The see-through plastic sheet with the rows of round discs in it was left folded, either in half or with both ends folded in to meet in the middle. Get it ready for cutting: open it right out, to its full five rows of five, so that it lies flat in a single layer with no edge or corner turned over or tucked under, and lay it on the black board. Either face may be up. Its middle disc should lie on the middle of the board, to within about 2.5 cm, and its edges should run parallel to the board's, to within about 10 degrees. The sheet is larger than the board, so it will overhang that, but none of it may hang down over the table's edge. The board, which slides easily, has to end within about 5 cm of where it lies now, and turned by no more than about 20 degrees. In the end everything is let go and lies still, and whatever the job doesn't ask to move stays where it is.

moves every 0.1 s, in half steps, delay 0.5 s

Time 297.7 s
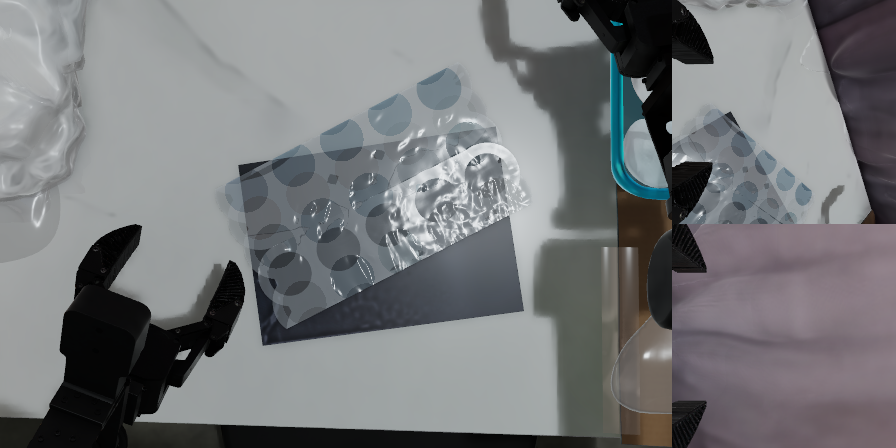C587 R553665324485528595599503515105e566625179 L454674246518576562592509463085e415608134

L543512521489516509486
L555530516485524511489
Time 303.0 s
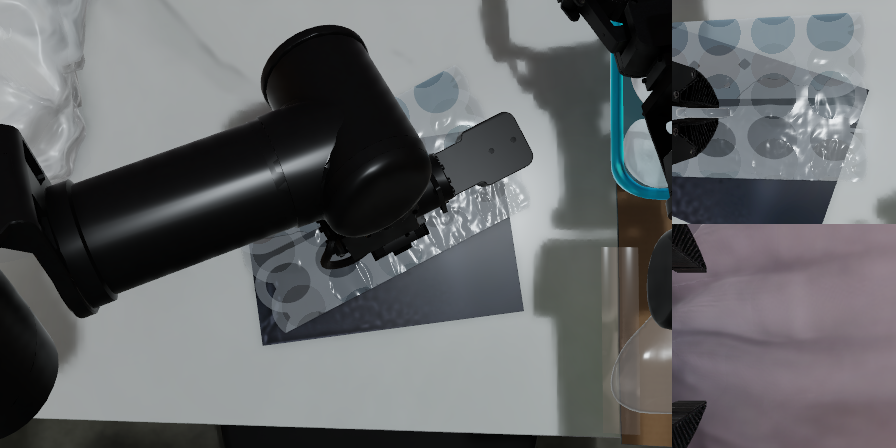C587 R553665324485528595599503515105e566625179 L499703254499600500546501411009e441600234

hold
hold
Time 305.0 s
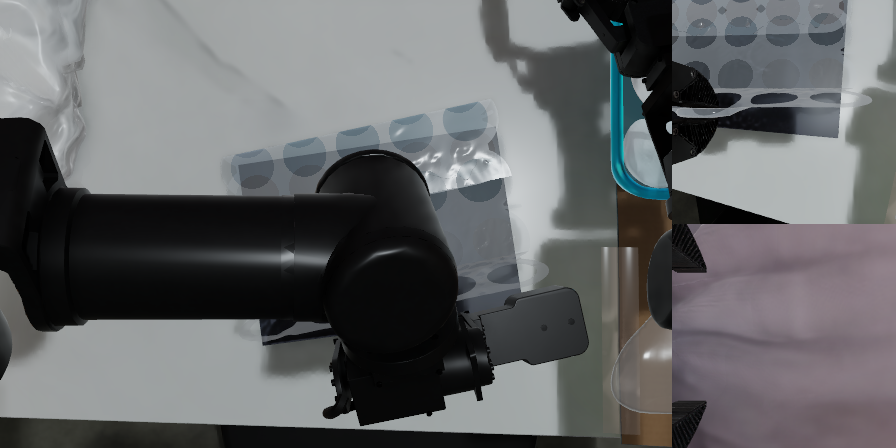C587 R553665324485528595599503515105e566625179 L503685226499600500521500402009e437596237

L501538460
L500534468
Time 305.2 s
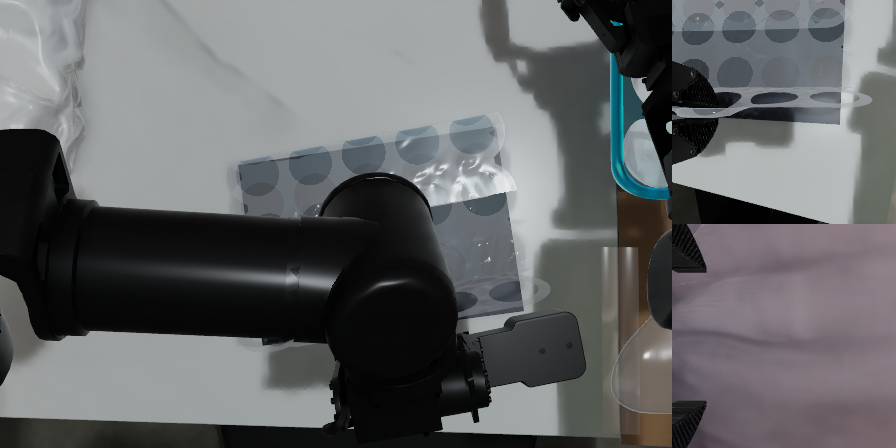C587 R553665324485528595599503515105e566625179 L503687222500600500518500402009e438597237

L506538472
L502538468
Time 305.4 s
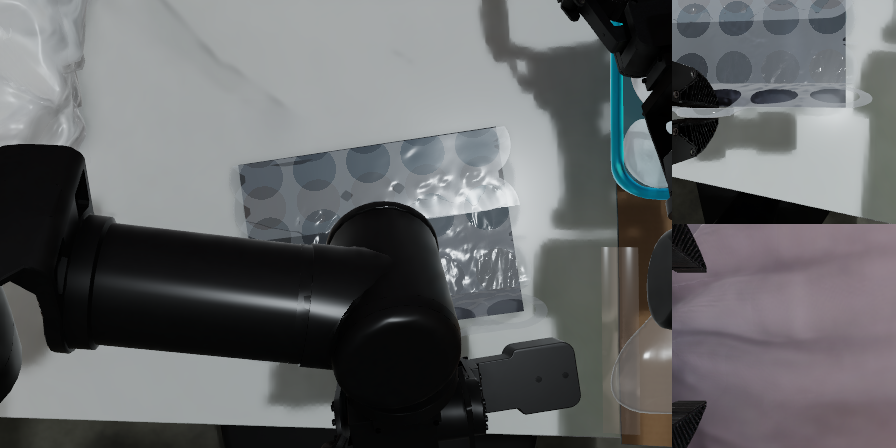C587 R553665324485528595599503515105e566625179 L503691218500600501514501401009e439598235

L504526478
L503522484
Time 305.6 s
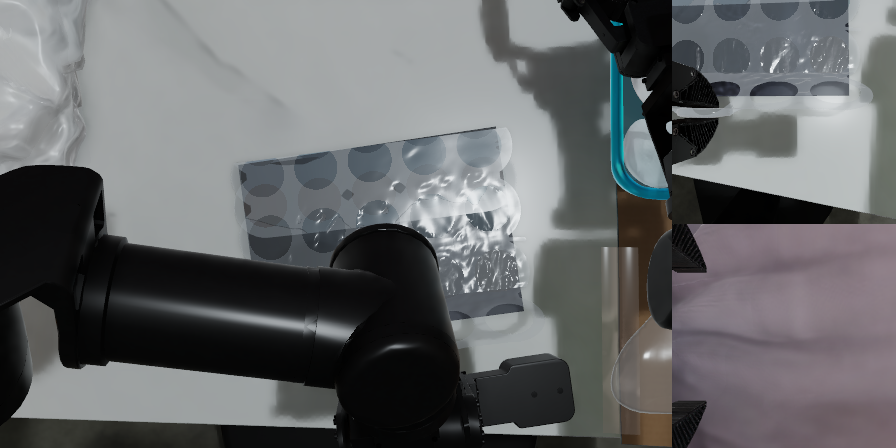C587 R553665324485528595599503515105e566625179 L503695214500600500514500401009e439601233

L505520486
L503518484
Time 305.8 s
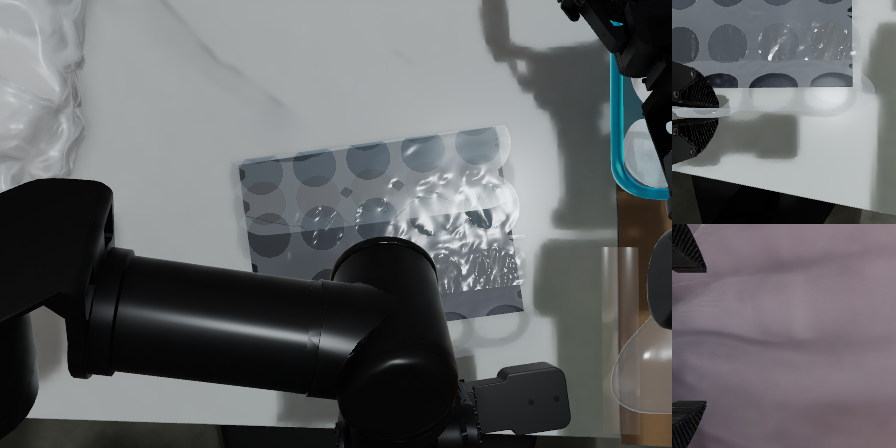C587 R553665324485528595599503515105e566625179 L503698213500600501514501401009e439602232

L503516486
L503514488
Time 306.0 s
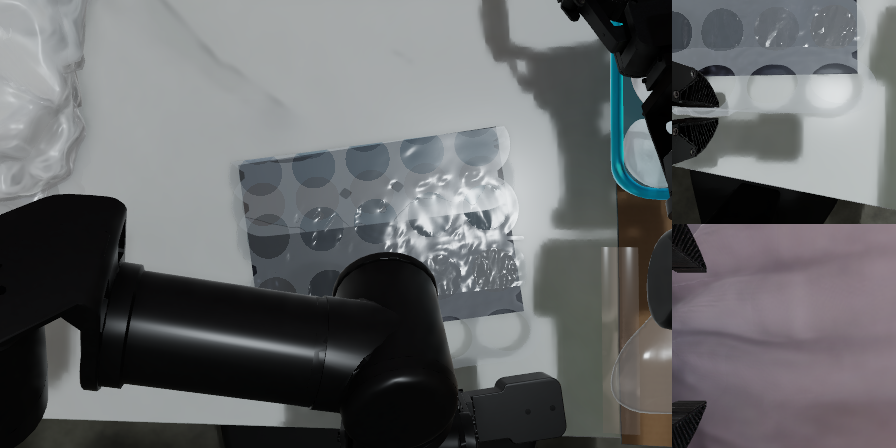C587 R553665324485528595599503515105e566625179 L504702210499600500514500401009e440605230

L505512490e501516482
L505512490e499516482
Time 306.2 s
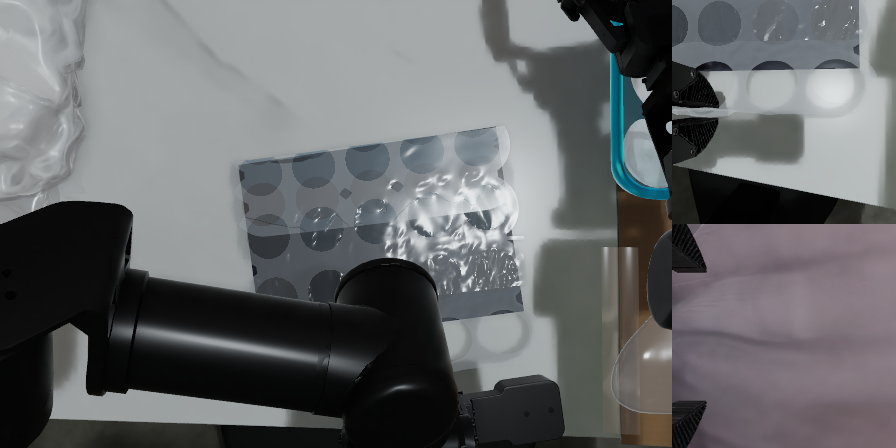C587 R553665324485528595599503515105e566625179 L504704209500600500514500401009e441605229

L505512486
L502506494
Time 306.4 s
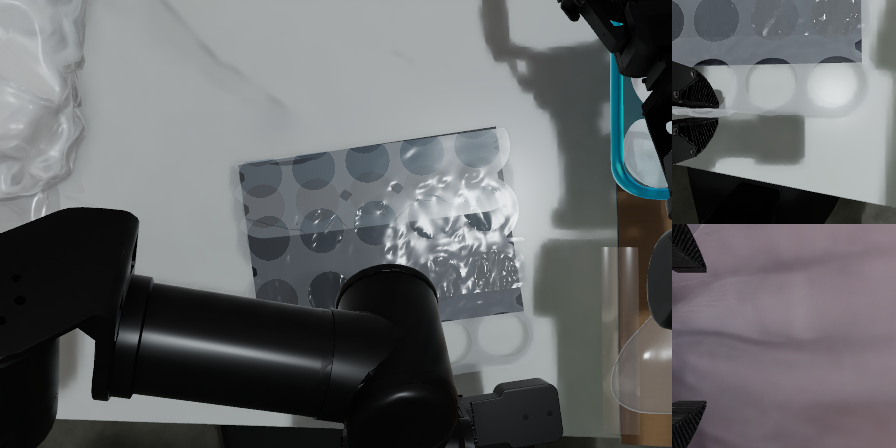C587 R553665324485528595599503515105e566625179 L504706208499600500514500401009e441606228

L504502496
L504500496
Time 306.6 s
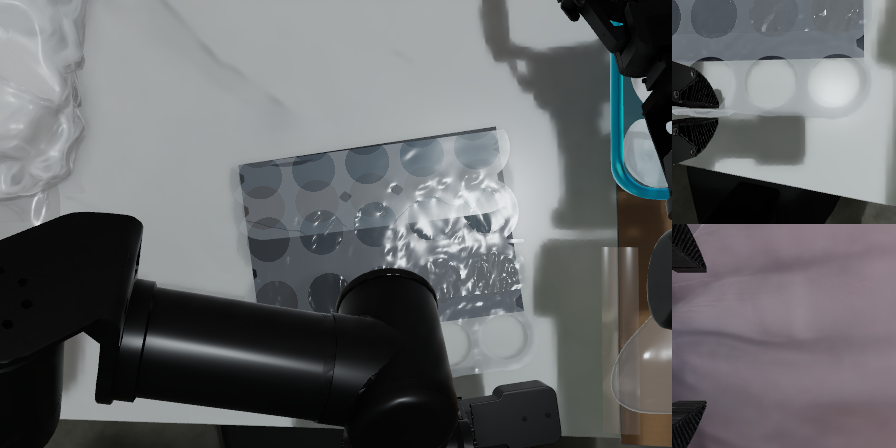C587 R553665324485528595599503515105e566625179 L504708207499600500513501401009e442607227

L502500496
L502500496
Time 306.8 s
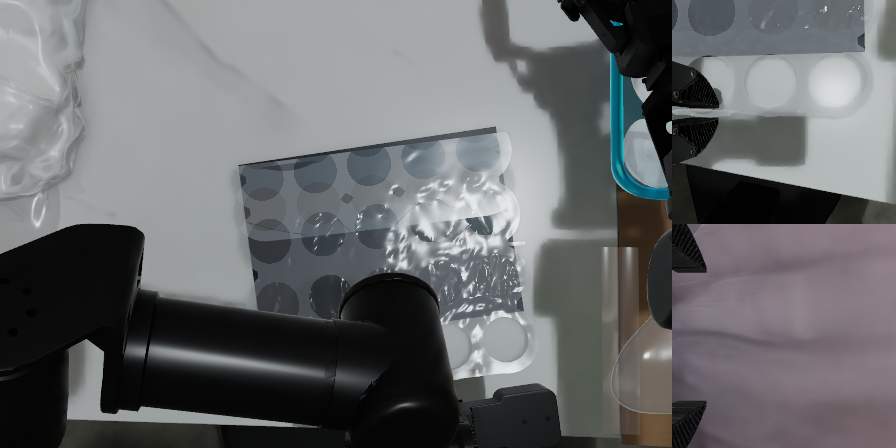C587 R553665324485528595599503515105e566625179 L504709206499600500513500401009e442608226

L502500496
hold
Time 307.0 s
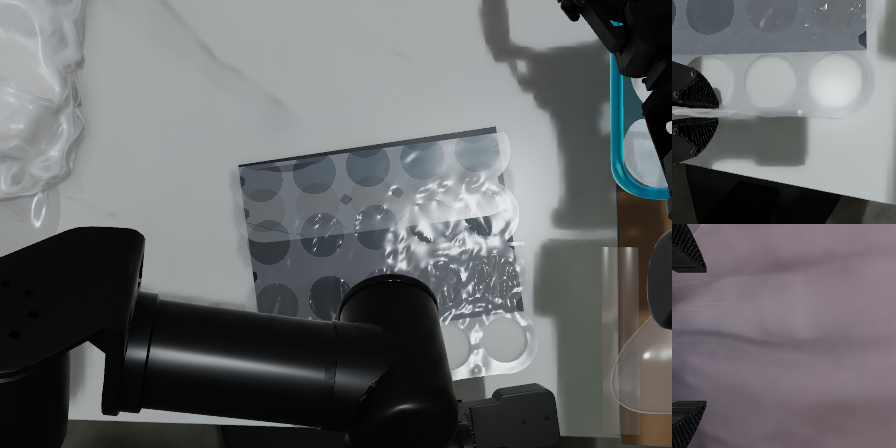C587 R553665324485528595599503515105e566625179 L504709206499600500514500401009e442609225

hold
hold
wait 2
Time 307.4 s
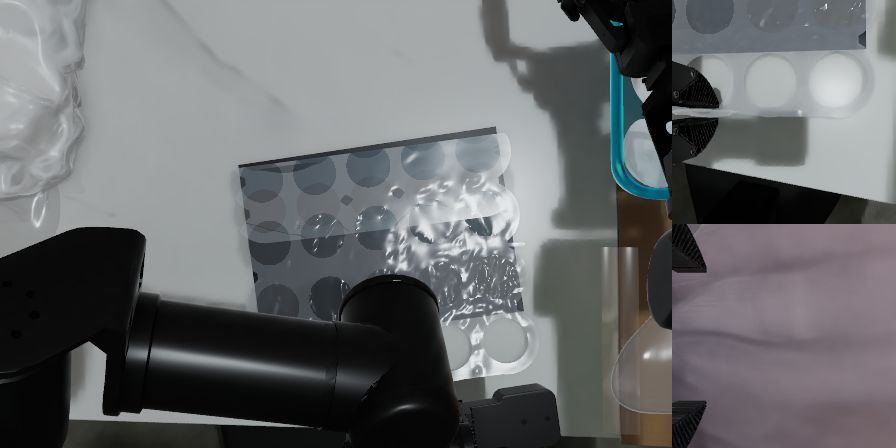C587 R553665324485528595599503515105e566625179 L504709206499600500514500401009e442609225

L500500500500502500514
L500500500500502500514
L500498500500502500512
L500498502500500500505
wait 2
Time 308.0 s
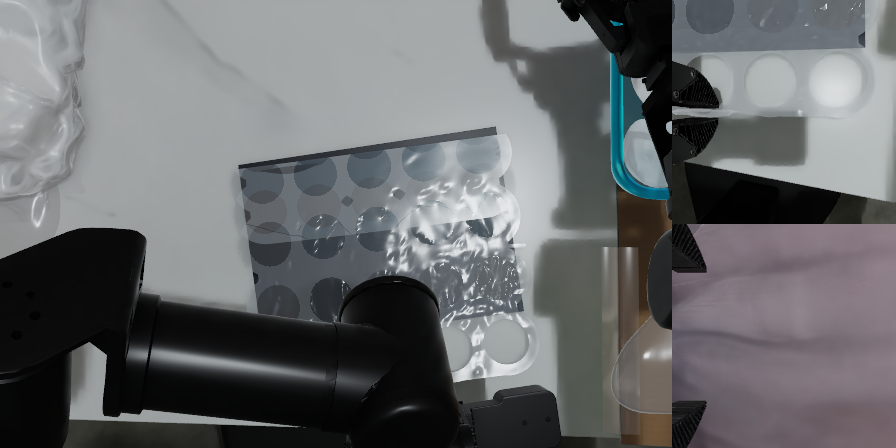C587 R553665324485528595599503515105e566625179 L504709205500600500514500401009e442609225

hold
hold
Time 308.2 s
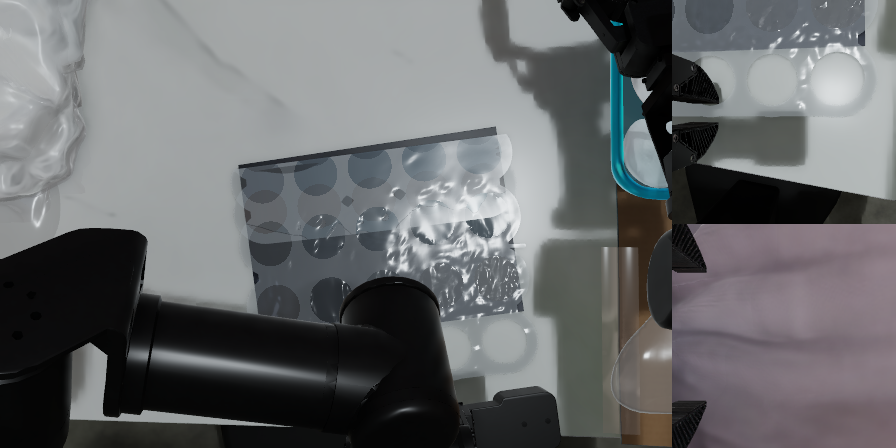C587 R553665324485528595599503515105e566625179 L504709205500600500513500401019e442609225

L499484516
L496466530
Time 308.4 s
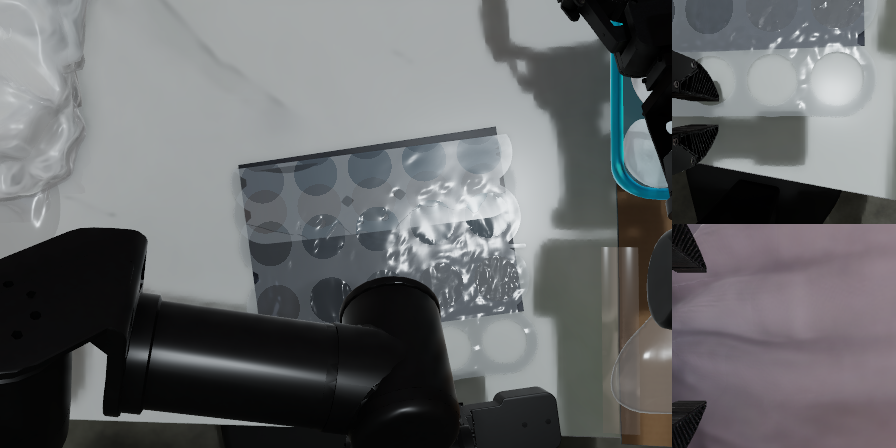C587 R553665324485528595599503515105e566625179 L504709205500600500513500401021e442609225

L494466556
L493476568
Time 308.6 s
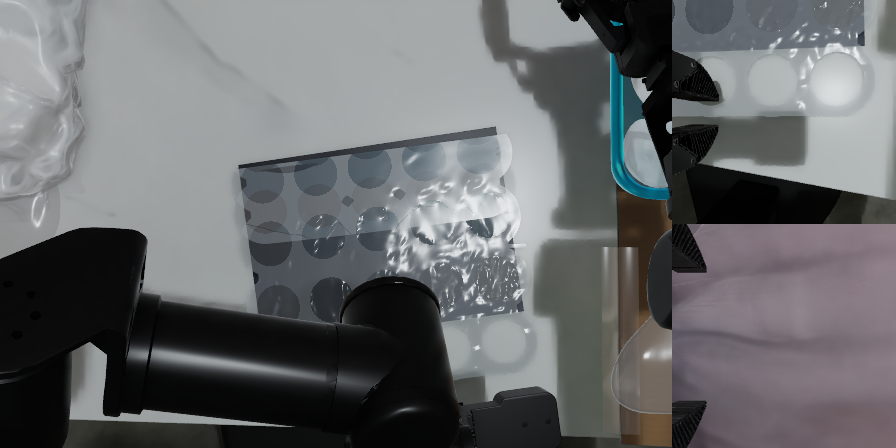C587 R553665324485528595599503515105e566625179 L504709205500600500513500401022e442609225

L493484564
L491492564
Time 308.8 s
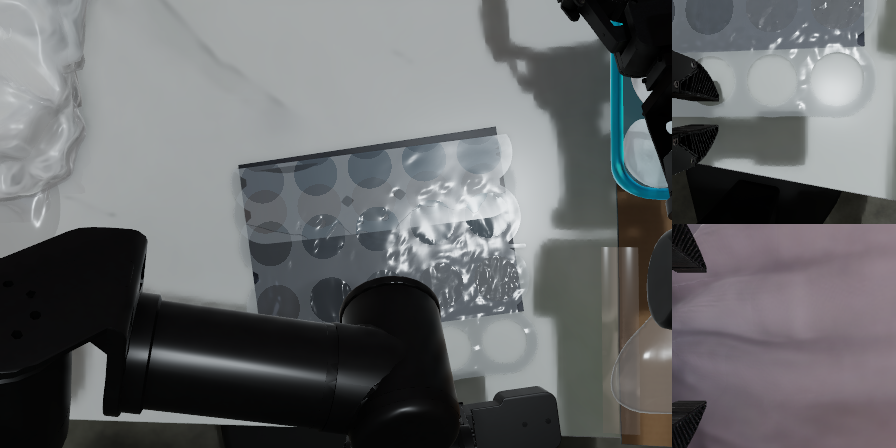C587 R553665324485528595599503515105e566625179 L504709206499600499513499401022e442608226

L489496569
L487496571
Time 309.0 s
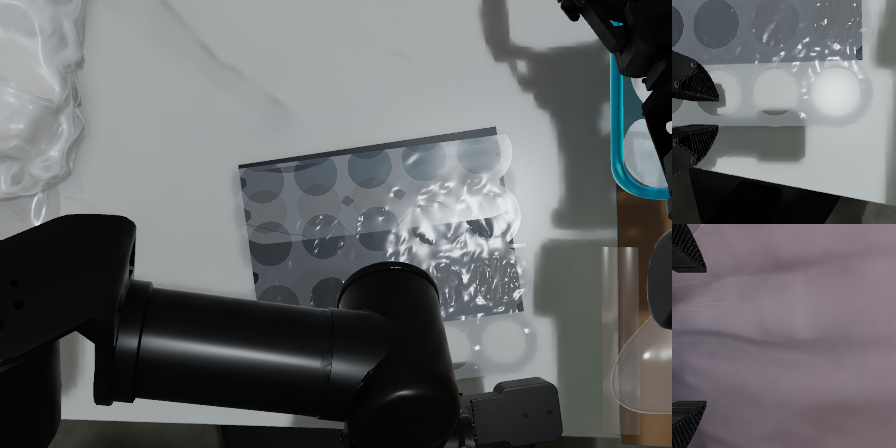C587 R553665324485528595599503515105e566625179 L504705209499600499513499401022e441606228

L487502569
L487508571
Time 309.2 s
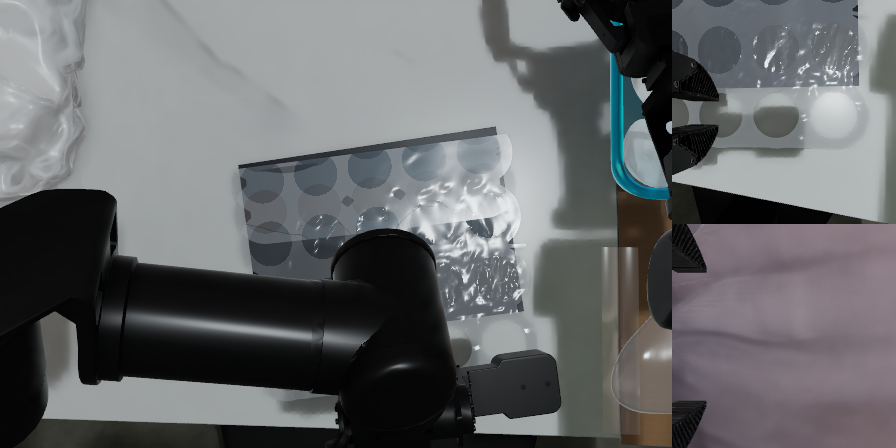C587 R553665324485528595599503515105e566625179 L503703215500600499513499401022e440604231

L487508567
L490512559502502500500
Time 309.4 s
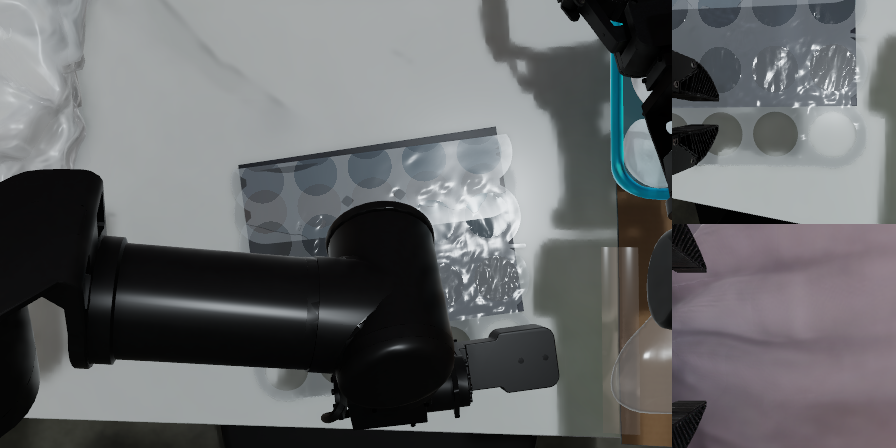C587 R553665324485528595599503515105e566625179 L503703219500600499513499401022e440602233

L490518551
L491518543
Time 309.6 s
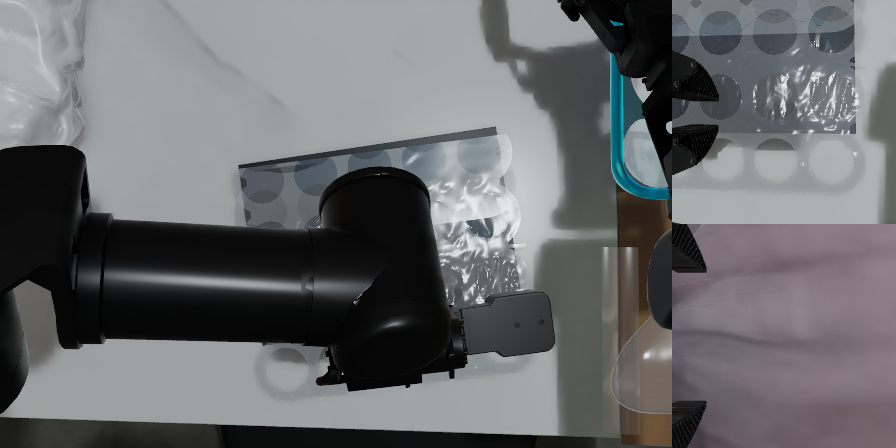C587 R553665324485528595599503515105e566625179 L501702228500600499513499401022e439598236

L491514535
L494508522e500508496
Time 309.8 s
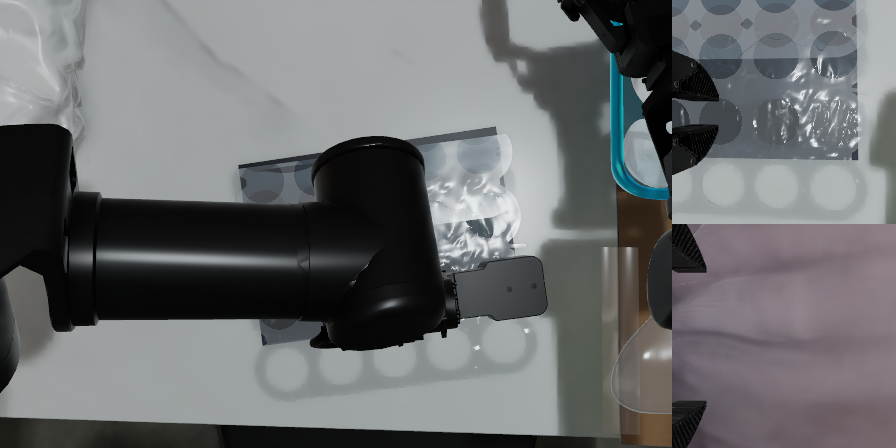C587 R553665324485528595599503515105e566625179 L500703235500600499513499401022e440595238

L497512514e501514492
L502518504
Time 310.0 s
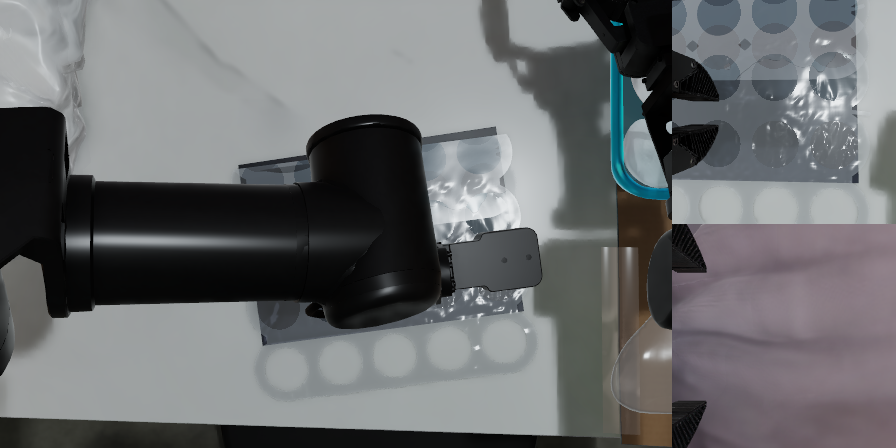C587 R553665324485528595599503515105e566625179 L499704241500600499512499401022e440593239

L500516506
L498514504
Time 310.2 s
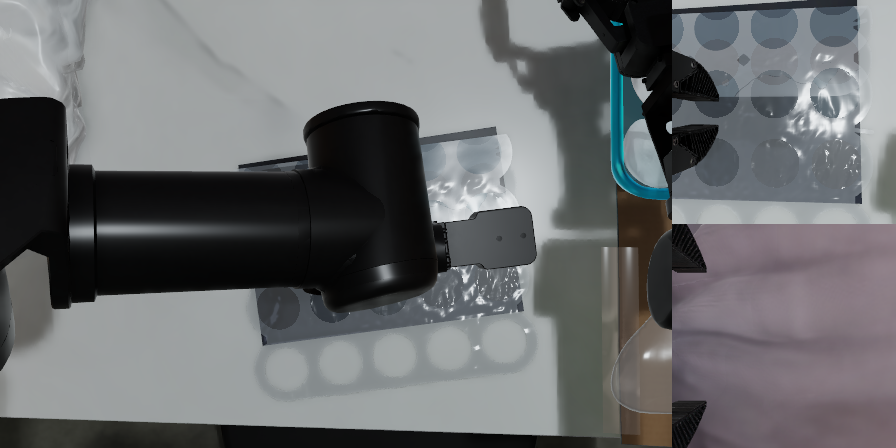C587 R553665324485528595599503515105e566625179 L499706245500600499512499401022e441592240

L498514504
L498514504
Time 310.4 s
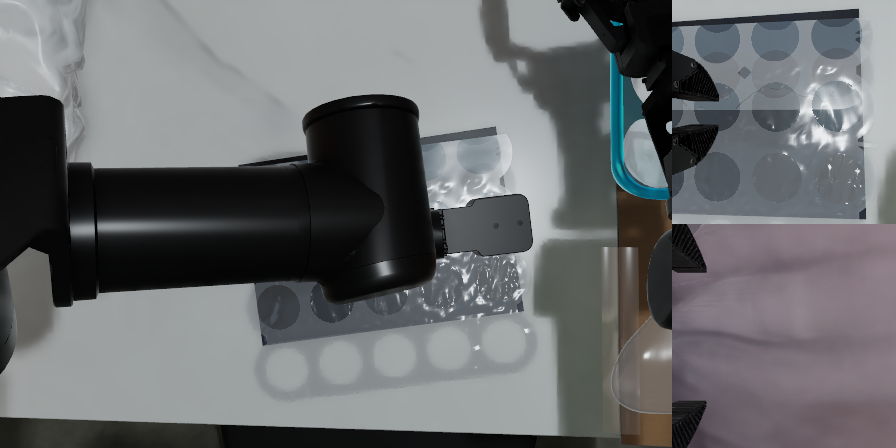C587 R553665324485528595599503515105e566625179 L498706248500600501512501401022e441592240

L498516504e501516488
L498512502e499518488
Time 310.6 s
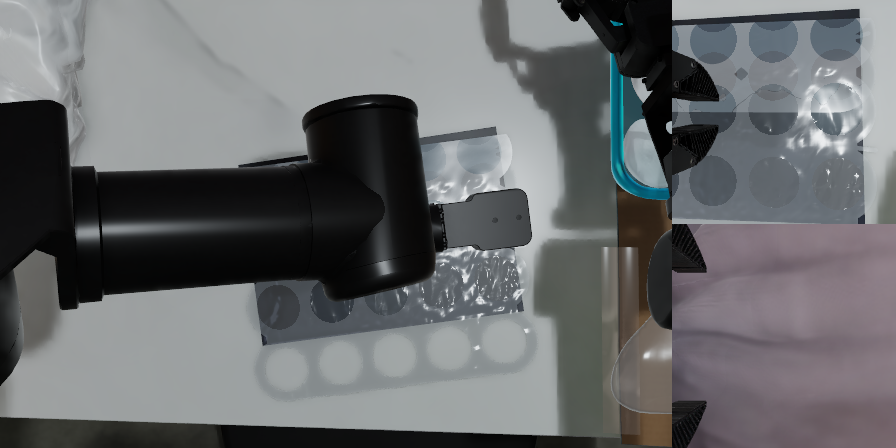C587 R553665324485528595599503515105e566625179 L498708249500600500512500401022e442593239

L500506494
hold
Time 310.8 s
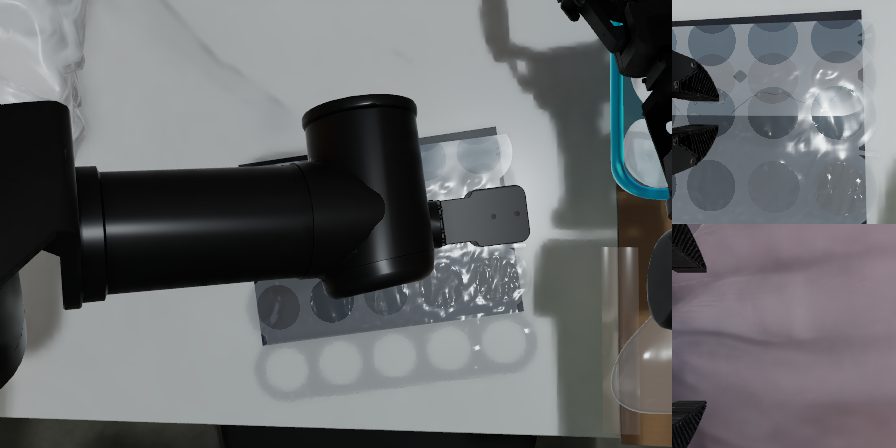C587 R553665324485528595599503515105e566625179 L498709249500600500512500401022e442594239

hold
hold
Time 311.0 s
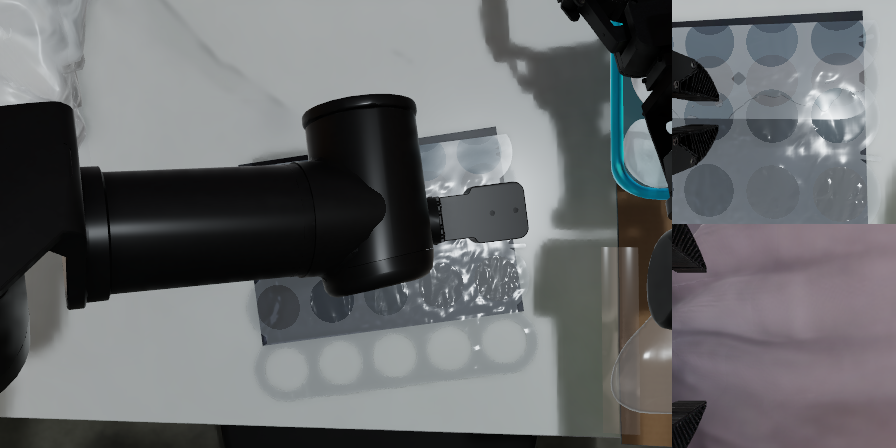C587 R553665324485528595599503515105e566625179 L498711250500600500512500401022e443594239

hold
hold
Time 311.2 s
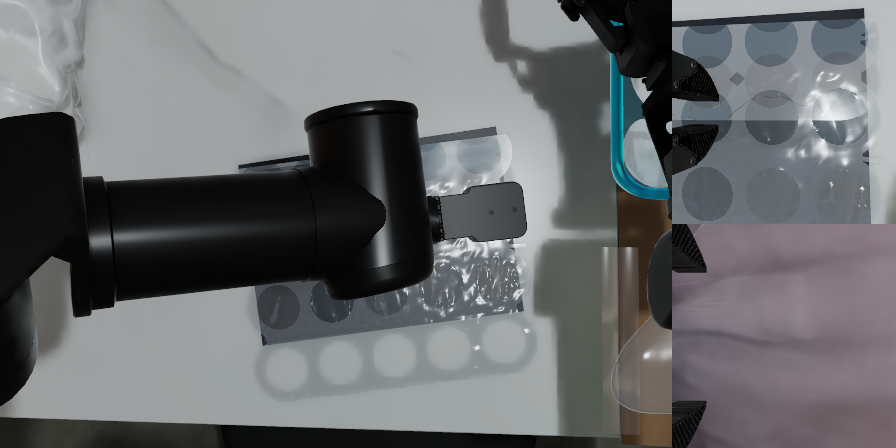C587 R553665324485528595599503515105e566625179 L498712250500600500512500401022e443596238

L500500500500500500479
L500500500500500500479
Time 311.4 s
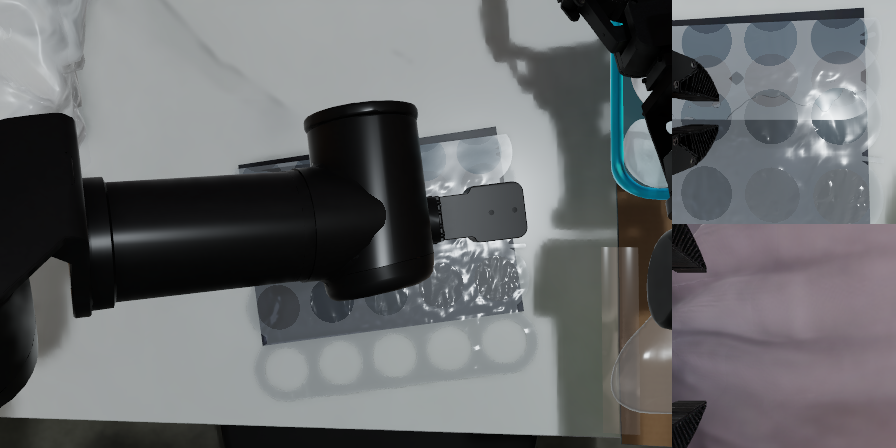C587 R553665324485528595599503515105e566625179 L498712250500600500512500401022e443596237

L500500500500500500487
L500500500500500500492
L500500500500500500492
L500500500500500500492
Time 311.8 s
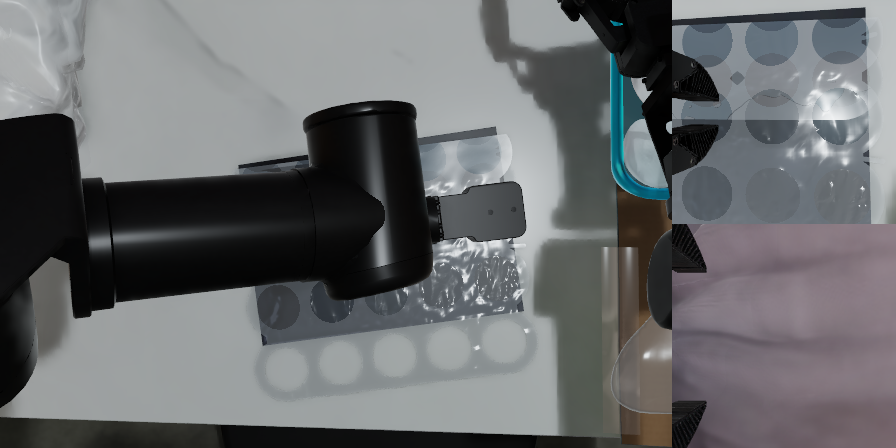C587 R553665324485528595599503515105e566625179 L498712250500600500512500401018e442596237

L500484502
L500470504
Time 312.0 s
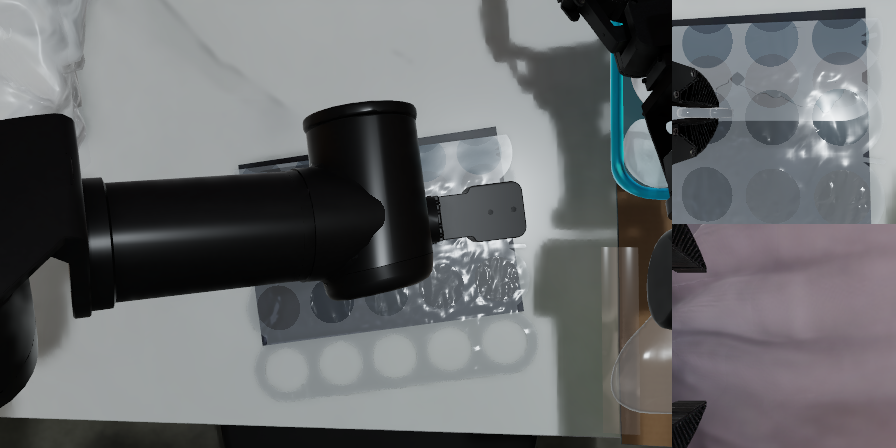C587 R553665324485528595599503515105e566625179 L498712250500600500512500401009e442596237

L503450516
L502436524
L503458520
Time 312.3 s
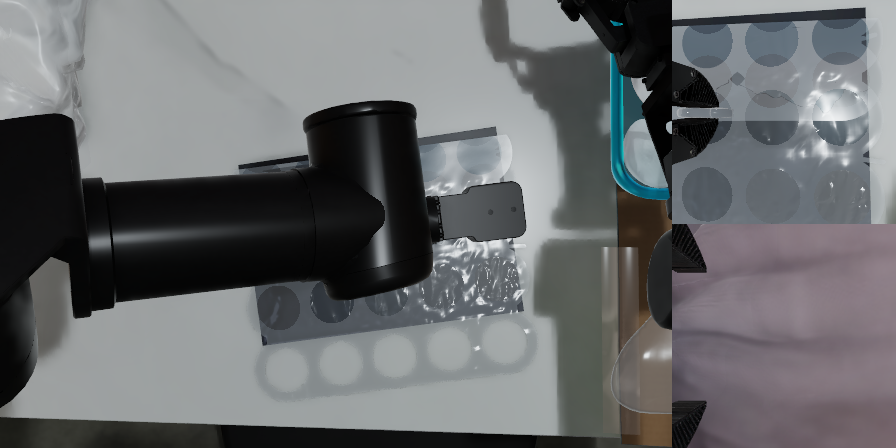C587 R553665324485528595599503515105e566625179 L498712250500600500512500401009e442596237

L503486510
L502498498
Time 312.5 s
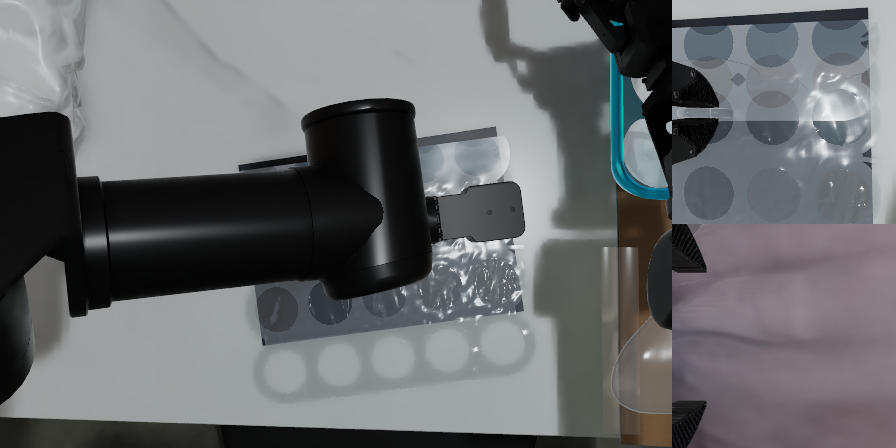C587 R553665324485528595599503515105e566625179 L497710250499600499512499401009e442595238

hold
L501476512504500500492
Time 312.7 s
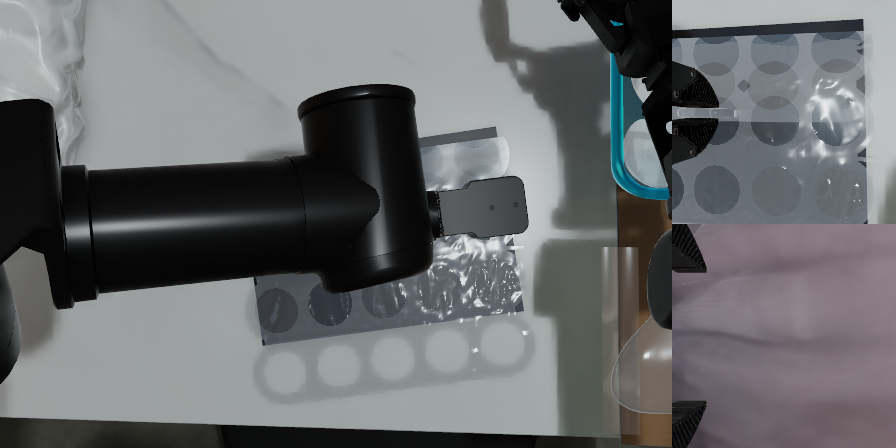C587 R553665324485528595599503515105e566625179 L497707250499600499512499401009e441594239

L500456526508500501492
L501442544510500501492
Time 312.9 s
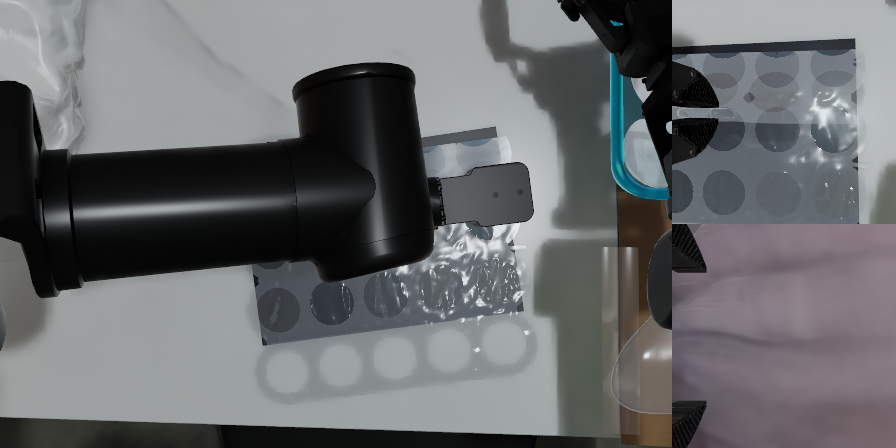C587 R553665324485528595599503515105e566625179 L497702253500600500513500401009e439591241

L498440550510500501492
L498446560512500499492
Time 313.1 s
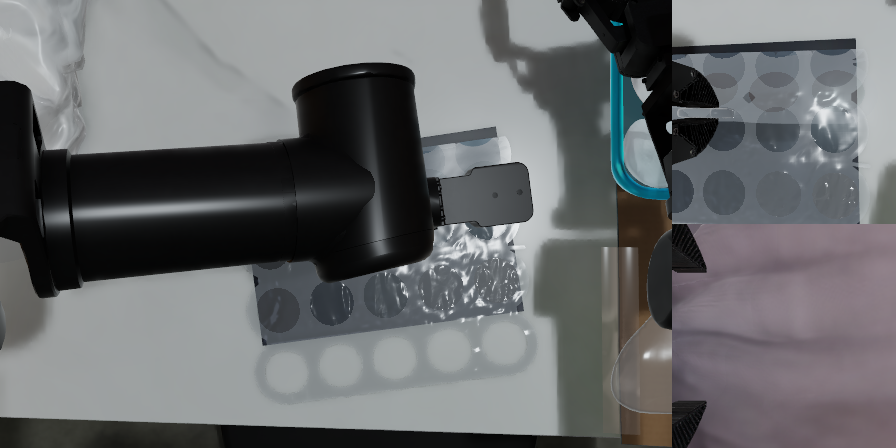C587 R553665324485528595599503515105e566625179 L497702253500600500513500401009e439591241

L495454566512500501492
L491472572510500501492e507458519
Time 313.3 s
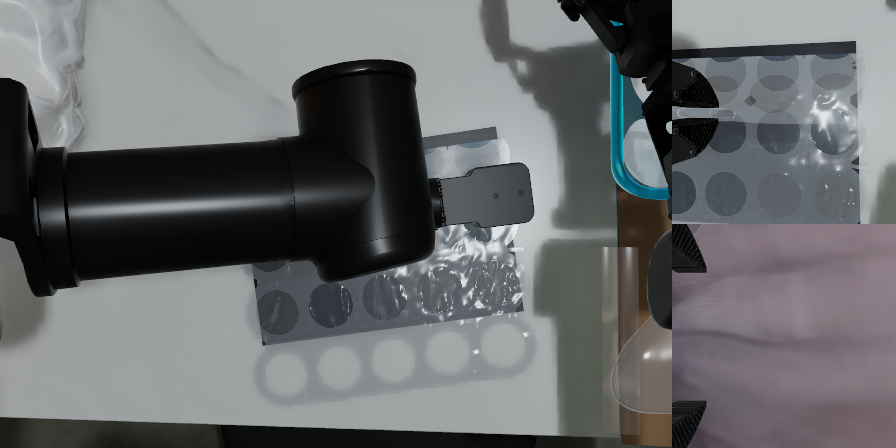C587 R553665324485528595599503515105e566625179 L497699254499600501513501401009e439590241

L492486576510500501492e511462517
L488496551508500503492
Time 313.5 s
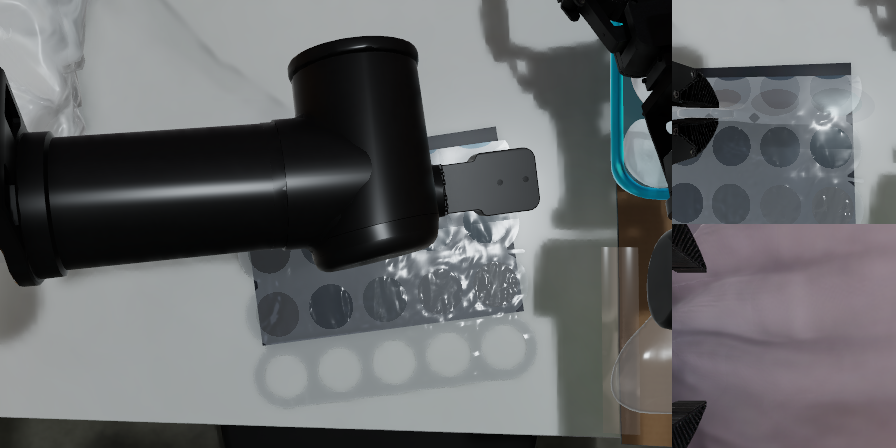C587 R553665324485528595599503515105e566625179 L496693259499600505513505401009e438587243

L493512544508500503492
L492528554508500503492
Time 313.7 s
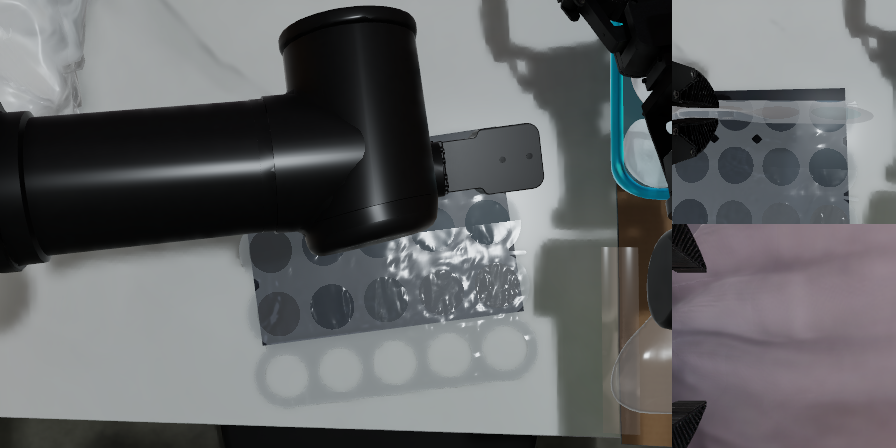C587 R553665324485528595599503515105e566625179 L496688265499600509513509401009e437584244

L491520539
L492530531
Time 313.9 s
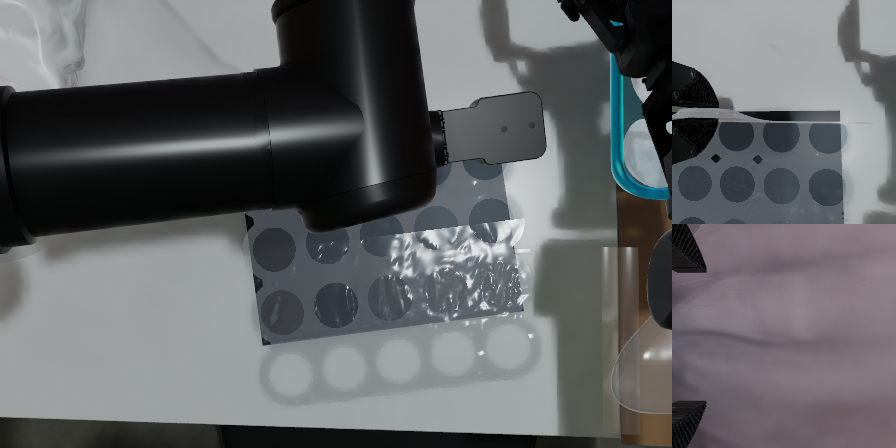C587 R553665324485528595599503515105e566625179 L496686270499599511513511401009e437581246

L495548538
L490538525
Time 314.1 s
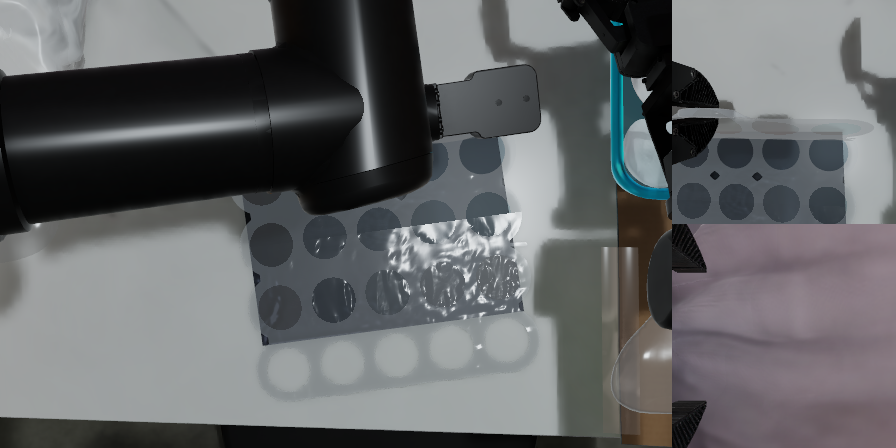C587 R553665324485528595599503515105e566625179 L495686277498599514513514402009e438579247

L491538513e513530487
L499542514e515536483
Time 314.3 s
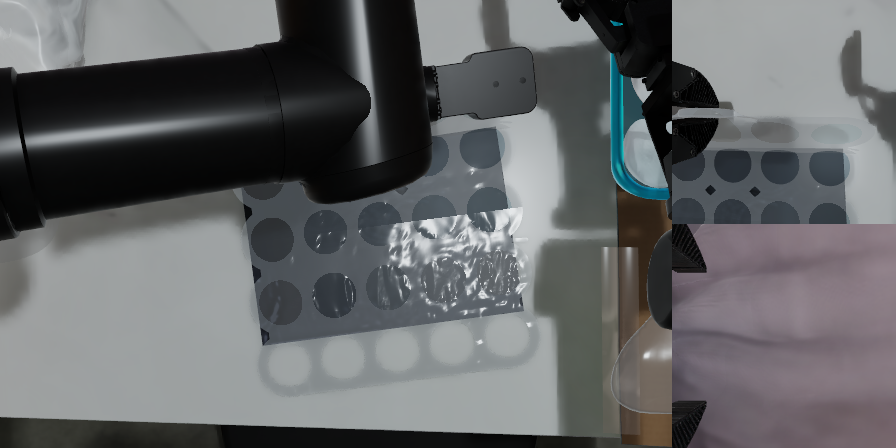C587 R553665324485528595599503515105e566625179 L495688281498599516513516402009e440579247

L502544504
L502530506
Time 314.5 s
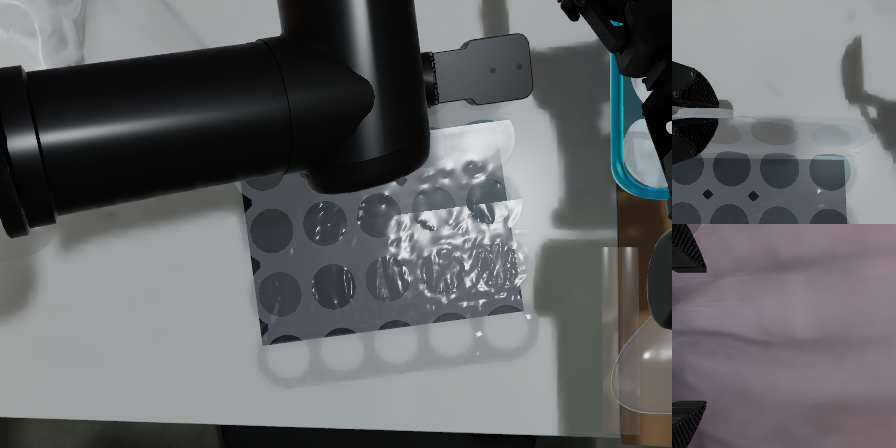C587 R553665324485528595599503515105e566625179 L494692286498599517513517402009e442580246

L498526504
L498524504
